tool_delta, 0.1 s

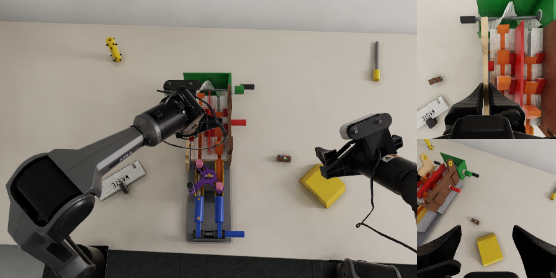R 263 625 242, -24 75 62, 93 0 37, 80. L -57 726 330, -4 96 28, 100 4 0, 7. Camera 840, -1 93 38, 100 1 0

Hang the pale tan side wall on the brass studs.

R500500500500500500501 L500504500496501501493
